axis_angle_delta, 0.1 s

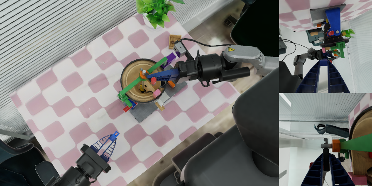R 349 13 261, 45 89 1, 4 -1 -100, 14. L 271 241 182, 26 -93 -24, 96 22 20, 16. Camera 153 208 1120, 20 -15 -97, -59 -81 0

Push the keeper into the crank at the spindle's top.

right position: 0.0 0.0 0.0; rotation: -0.33 0.94 0.01 0.1; gripper: 0.0
left position: 3.1 -2.7 2.6; rotation: 0.24 -0.50 -0.83 16.2; gripper: 0.0
